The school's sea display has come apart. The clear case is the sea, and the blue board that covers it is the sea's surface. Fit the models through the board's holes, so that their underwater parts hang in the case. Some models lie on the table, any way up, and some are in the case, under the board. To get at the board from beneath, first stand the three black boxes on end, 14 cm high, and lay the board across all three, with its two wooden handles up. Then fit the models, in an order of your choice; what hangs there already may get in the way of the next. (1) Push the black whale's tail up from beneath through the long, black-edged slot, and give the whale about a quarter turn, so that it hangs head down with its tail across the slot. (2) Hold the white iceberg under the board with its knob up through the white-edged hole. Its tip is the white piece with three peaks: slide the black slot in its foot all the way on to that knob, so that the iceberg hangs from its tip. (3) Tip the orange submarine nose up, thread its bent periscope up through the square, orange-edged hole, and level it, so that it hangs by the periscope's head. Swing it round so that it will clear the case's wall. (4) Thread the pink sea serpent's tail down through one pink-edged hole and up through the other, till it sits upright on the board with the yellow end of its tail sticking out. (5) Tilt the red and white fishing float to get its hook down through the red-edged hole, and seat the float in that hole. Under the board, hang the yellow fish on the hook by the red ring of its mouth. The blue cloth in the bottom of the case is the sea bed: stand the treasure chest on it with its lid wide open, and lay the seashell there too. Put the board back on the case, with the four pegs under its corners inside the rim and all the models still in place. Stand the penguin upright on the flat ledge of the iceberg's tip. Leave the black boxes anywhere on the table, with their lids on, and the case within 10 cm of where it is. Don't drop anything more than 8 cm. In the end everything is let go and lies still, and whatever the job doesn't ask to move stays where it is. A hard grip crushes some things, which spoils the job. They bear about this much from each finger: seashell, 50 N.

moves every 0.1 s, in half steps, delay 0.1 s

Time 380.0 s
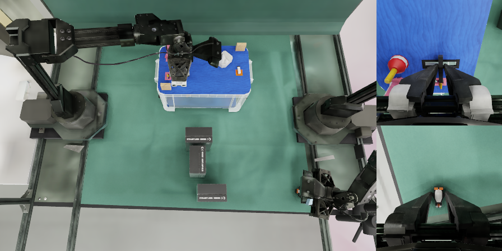C572 R594712255470595508520498598023 L490673345501600500501500400017

R470418490487522494490 L500454500
R451422491482532492490 L494434490501500497500
R443428490479536491490 L485426478502500495500
R443438492480532493490 L471426464505502490500
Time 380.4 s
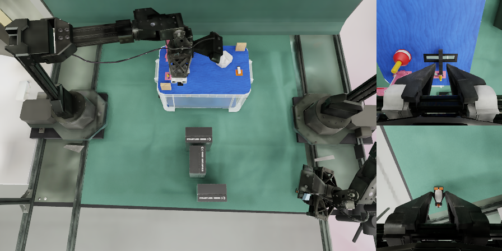C572 R588703254475597506536503593023 L489666345501600500502500400017

R450444493481528495490 L462430451505502490500
R457450493483524496490 L457440450505502490500
R457448495481522496490 L450454449505502490500
R455448496481522496490 L444462449505502490500
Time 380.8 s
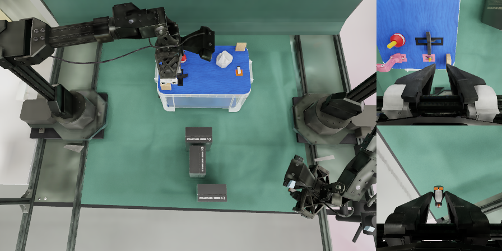C572 R580696254480598502552509585023 L483654337509600503501503400017

R454446498481524496490 L439464448503502490500
R468458495485516499490 L457480465502502495500
R467456498485514499490 L455484466502502493500
R465448498483516500490 L443484464501500491500
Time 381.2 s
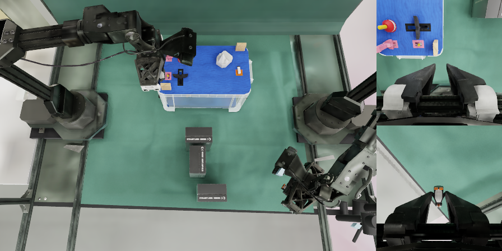C572 R573691255483598498562513577023 L475647330516599504501504400017

R455442505480522499490 L436478456502502489500
R467452502485514499490 L454488469502502493500
R467450502484514502490 L451496472502502493500
R463444504481516501490 L440498472501502491500
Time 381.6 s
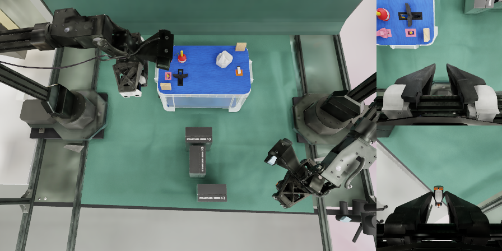C572 R567686257484599493571516568023 L466643324523597505502504400017

R454436509479520502490 L429492465500502489500
R464450507484514502490 L449500475500502494500
R467448509484514504490 L447506480500502494500
R462440513480516503490 L437510481499502492500
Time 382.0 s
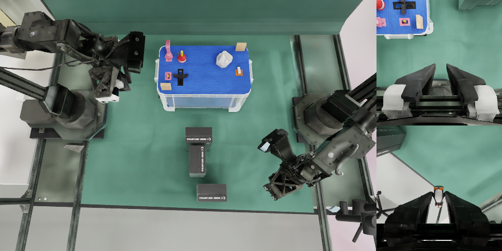C572 R561680259485598487579520558023 L456639319531595504502503400017

R453432518478520504490 L427508477498502488500
R465446514484514504490 L450512481497502493500
R466444517482514505490 L456518487498502494500
R463434521480516503490 L451524491498502494500
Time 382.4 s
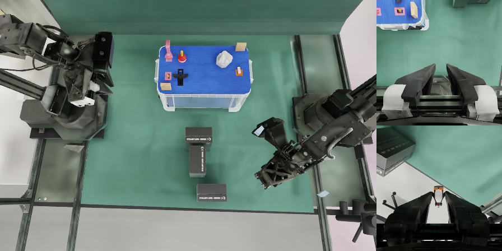C572 R555673263483597481585524547023 L445638316540592501502501400017

R455430528479520506490 L451524491498502494500
R454430535479522506490 L472524494
R455430539478522504490 L492522497
R457432538478520504490 L502520499
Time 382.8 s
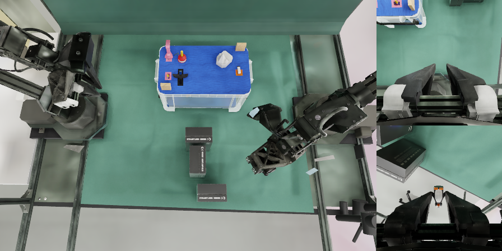C572 R547665270481594473591528531023 L438638315545589499501498400017

R461434543478520504490 L504520499502502506500
R460434547477520507490 L504520499502502506500
R462436547479520506490 L504522500503500507500
R464438550479522506490 L504516500502500506500
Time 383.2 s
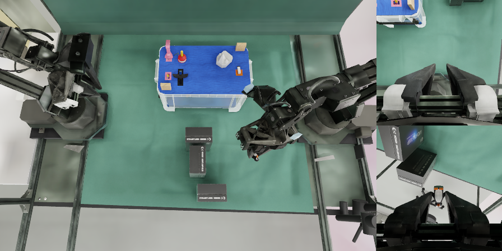C572 R539657279477591466595529514023 L438640315544590499501499400017

R465440554478522504490 L504510499
R469444553479520506490 L502504499
R471450558478520504490
R470454561478520504490
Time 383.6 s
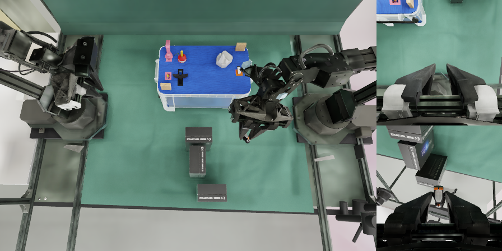C572 R534651289472587459596529497023 L438641315543590500501499400017

R473458558480518503490
R472466560479518502490
R473472564477518500490
R476476559479518502490
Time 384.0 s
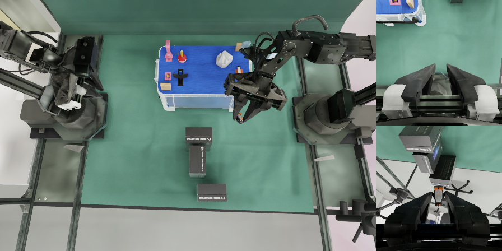C572 R529648301468582453595526481023 L438641315543590500501499400017

R477478563477518502490
R478484566477518502490
R481486561479516502490
R483488562477518502490
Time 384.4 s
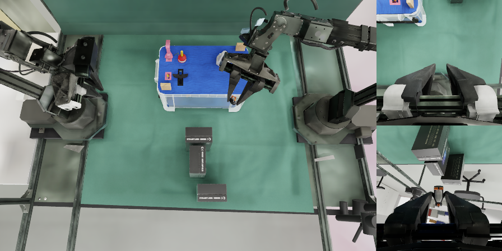C572 R526647314464577447592520465023 L438641315543590500501499400017

R485490566475518501490
R488492558477516502490
R490492564478516504490
R492490568476518505490
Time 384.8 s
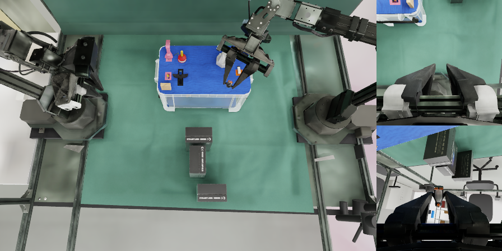C572 R524648326458570442587513453023 L438641315543590500501499400017

R494492562478516504490
R498490567477518507490
R499488569476518509490
R500488566478518509490
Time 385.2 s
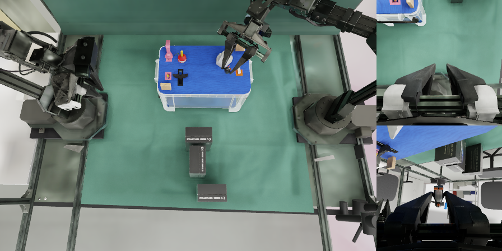C572 R524649340449560438579506440023 L438641315543590500501499400017

R504490567480518510490
R507486562481516512490
R508486555483514511490
R507488545487512510490
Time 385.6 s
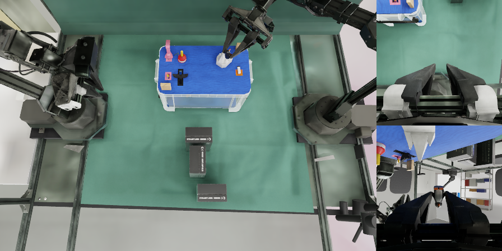C572 R525649351441553438573502432023 L438641315543590500501499400017

R504486533489508511490
R503488525491506510490
R503486520493506509490
R503486514494504507490
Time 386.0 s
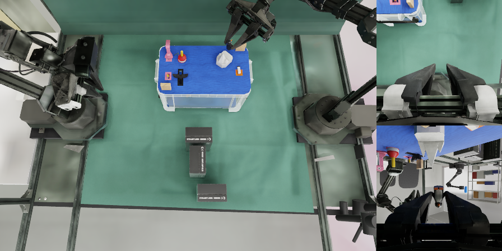C572 R526648357437548439569500428023 L438641315543590500501499400017

R502486512494504507490
R502486510495504508490
R502486512495504508490
R502486512495504508490
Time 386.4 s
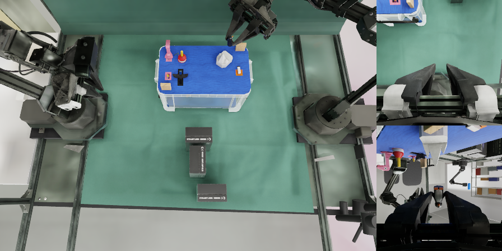C572 R527648360434545440567499426023 L438641315543590500501499400017

R501486508498502505490
R500488500
R499486496
R497486497
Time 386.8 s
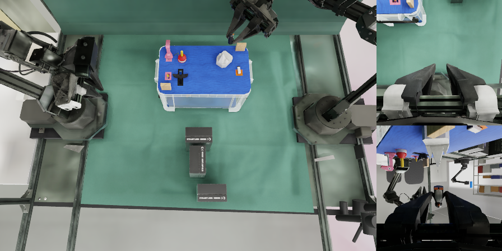C572 R527648361433544440566498425023 L438641315543590500501499400017

R497486497
R499484496500500506490
R497486497
R499490498
R501492497
R501492497
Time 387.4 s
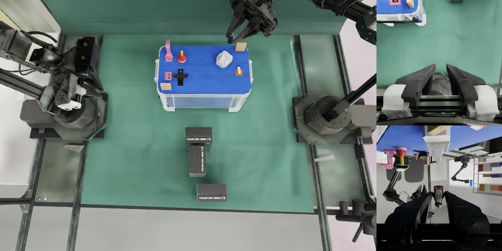C572 R527648361433542440566498425023 L438641315543590500501499400017

R501494497
R501496497
R502498499
R500500500
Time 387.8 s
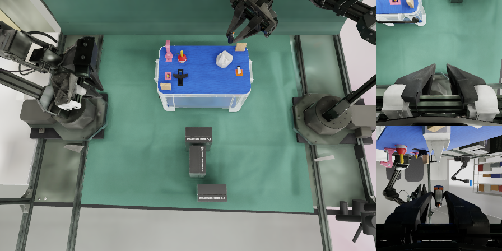C572 R527647361432542440566499425023 L438641315543590500501499400017

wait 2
R498530501499502503490
R498556501498504505490
R499554503
R497554503496504501490
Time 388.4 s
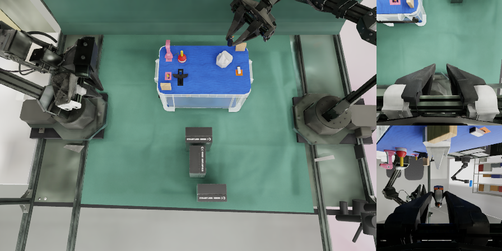C572 R527652361430541441565502424023 L438641315543590500501499400017

R497556503494504502490
R497556503494504500490
R497550503496502500490
R499538503
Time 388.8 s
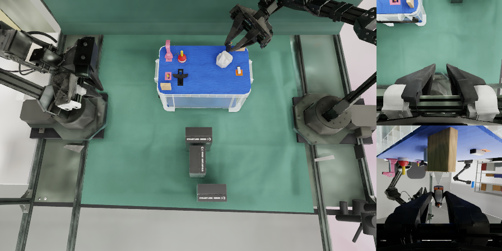C572 R526658361428538442564504423023 L438641315543590500501499400017

R498534501
R499530503
R499532503495502498490
R500532500
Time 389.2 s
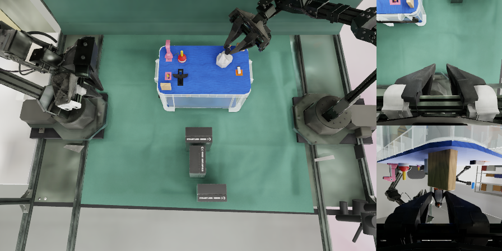C572 R526662361428538442564504423023 L438641315543590500501499400017

R499530503
R499528503
R501526502
R501522502
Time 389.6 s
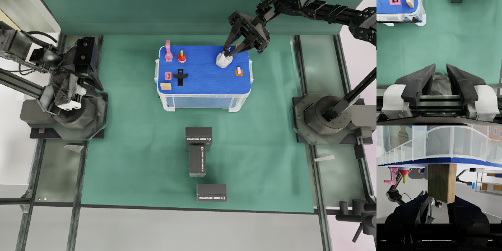C572 R526664361427537442564504423023 L438641315543590500501499400017

R501518502
R500516500
R500516500
R500512500
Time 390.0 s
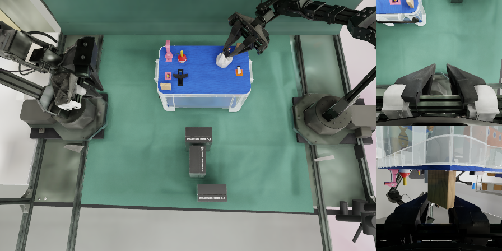C572 R526666361428537442563503423023 L438641315543590500501499400017

R500506500
hold
hold
hold
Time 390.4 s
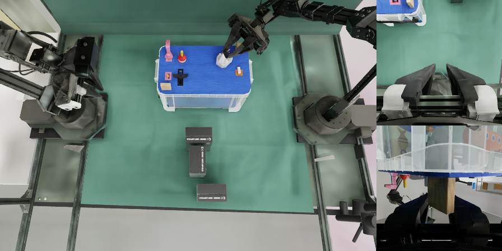C572 R526666361428537442563502423023 L438641315543590500501499400017

hold
R500500500499500498514
R500500500500500500513
R500500500500500500510
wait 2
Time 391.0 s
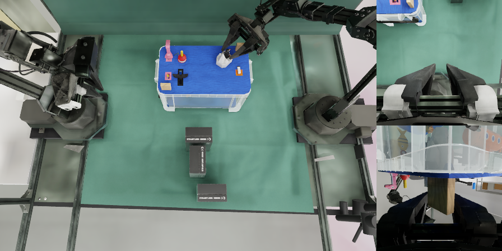C572 R527666361428537442564502423034 L438641315543590500501499400017

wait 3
R513494510
R524488518
R536478527
R537466529
R531438514
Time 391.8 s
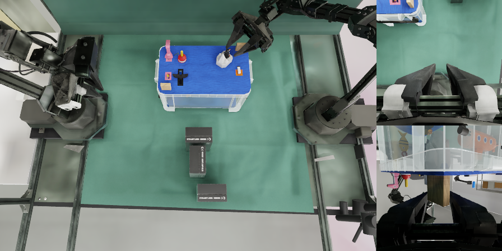C572 R532664365428537441563499422034 L438641315543590500501499400017

R524416501
R521400492507498502500
R520396490507498502500
R520402490506498504500
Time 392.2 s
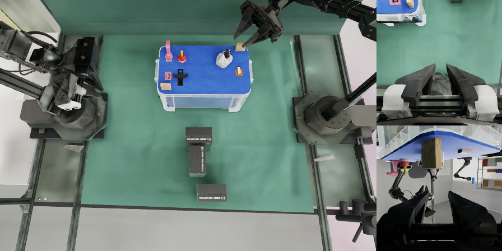C572 R536650364429537441563498423034 L438641315543590500501499400017

R516412492506498504500
R510440494506500504500
R506466498506500504500
R499480498
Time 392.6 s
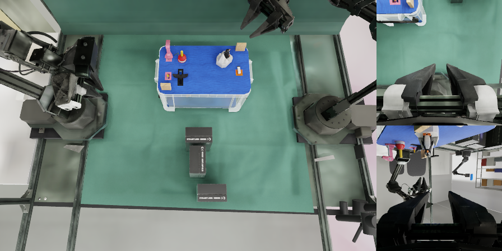C572 R538643364429537441564499423034 L438641315543590500501499400017

R500484500
R500484500
R497484499
R498488501
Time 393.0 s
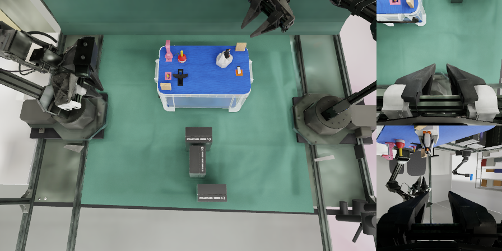C572 R538642364428538441564501423034 L438641315543590500501499400017

R500492500
hold
hold
hold
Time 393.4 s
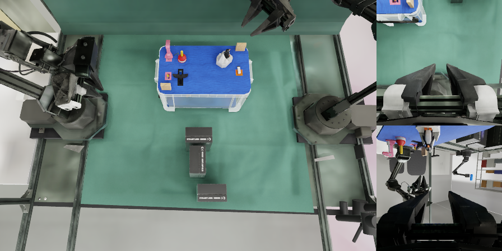C572 R538641364428538442564502423034 L438641315543590500501499400017

hold
hold
hold
hold
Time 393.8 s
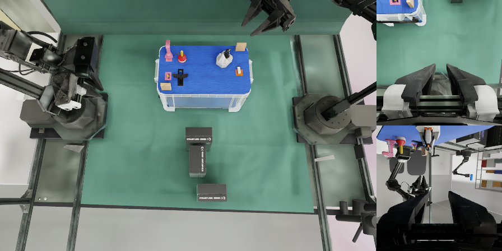C572 R538641364428538441564502423034 L438641315543590500501499400017

hold
hold
hold
hold
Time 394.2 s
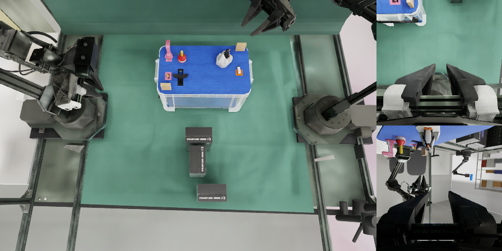C572 R538641364428538441564502423034 L438641315543590500501499400017

hold
hold
hold
hold
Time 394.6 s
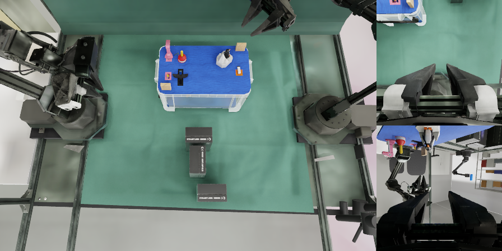C572 R538641364428538441564502423034 L438641315543590500501499400017

done
